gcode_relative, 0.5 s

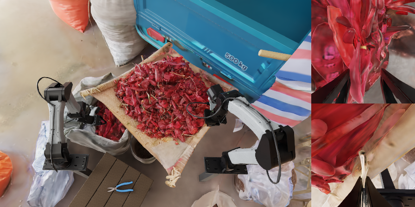R 185 -313 574, -4 9 -100, -5 -99 -9, 7. L 321 325 239, 14 -64 -75, -13 -77 63, 48. Camera -193 -25 1428, 50 -1 -87, 2 -100 3

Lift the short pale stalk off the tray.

T1 G91 G1 X1.7 Y-0.5 Z34.1 A0.3 B-0.9 C-0.1 S3.7
T2 G91 G1 X0.0 Y0.0 Z0.0 A0.0 B0.0 C0.0 S49.4
